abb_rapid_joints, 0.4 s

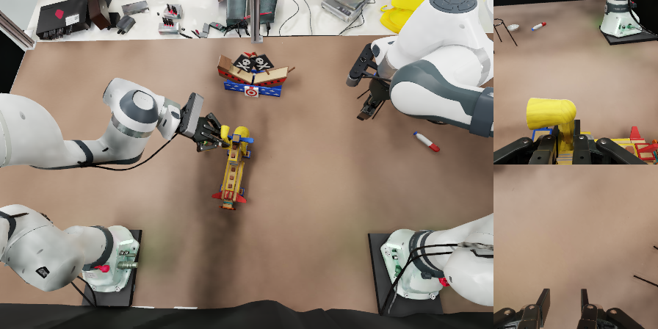R joints 39 -17 -11 -137 -4 120 -28, 398 -327 290, 0 0 -100, 84 -55 0, 38. L joints -33 -3 -6 -144 -82 136 128, 329 103 226, -14 -78 -61, -98 18 -1, 17. Camera 10 0 946, 31 4 -95, 1 -100 -4
T_ROB_R: MoveAbsJ [38.8,-17.4,-10.9,-137.2,-3.8,120.1,-28.5], vmax, fine, tool0;
T_ROB_R: g_MoveTo 37.7;
T_ROB_L: MoveAbsJ [-32.6,-2.8,-6.4,-143.5,-82.0,135.7,127.7], vmax, fine, tool0;
T_ROB_L: g_MoveTo 16.5;

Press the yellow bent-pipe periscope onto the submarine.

T_ROB_R: g_MoveTo 38.2;
T_ROB_L: MoveAbsJ [-33.2,0.6,-8.5,-141.7,-86.1,139.1,129.6], vmax, fine, tool0;
T_ROB_L: g_MoveTo 0.0;
